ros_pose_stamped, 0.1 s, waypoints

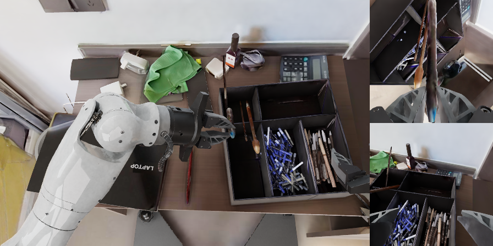R 356 -295 236, 77 24 -59, 29 -96 -1, 79. L 397 -45 228, 15 -83 -54, 72 -29 64, 10. Camera 170 -3 843, 37 8 -93, 4 -100 -7
right_pose: {position: {x: 0.3560, y: -0.2951, z: 0.2358}, orientation: {x: -0.882, y: -0.127, z: -0.449, w: 0.073}}
right_gripper: {position: 0.0788}
left_pose: {position: {x: 0.3967, y: -0.0448, z: 0.2281}, orientation: {x: 0.793, y: 0.377, z: -0.128, w: 0.461}}
left_gripper: {position: 0.0104}

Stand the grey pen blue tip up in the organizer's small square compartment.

left_pose: {position: {x: 0.4379, y: -0.0592, z: 0.2159}, orientation: {x: 0.794, y: 0.377, z: -0.128, w: 0.460}}
left_gripper: {position: 0.0000}
